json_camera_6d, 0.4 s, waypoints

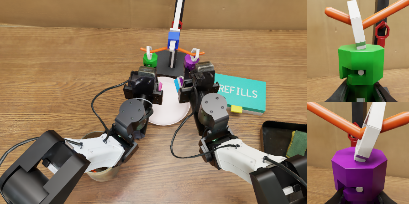R 100 -97 780, -20 -87 46, 98 -17 9, 24. L -9 -91 778, 19 -90 40, 98 17 -9, 24. Camera 867, 1 -46 -89
{"right": {"position": [0.100, -0.097, 0.780], "rotation": [0.002, -0.471, -0.882, 0.981, -0.172, 0.094], "gripper": 0.024}, "left": {"position": [-0.009, -0.091, 0.778], "rotation": [-0.017, -0.412, -0.911, 0.981, 0.169, -0.094], "gripper": 0.024}}

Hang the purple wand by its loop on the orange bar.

{"right": {"position": [0.092, -0.093, 0.786], "rotation": [0.019, -0.474, -0.880, 0.980, -0.164, 0.109], "gripper": 0.000}, "left": {"position": [-0.006, -0.088, 0.781], "rotation": [-0.002, -0.409, -0.912, 0.982, 0.172, -0.079], "gripper": 0.000}}
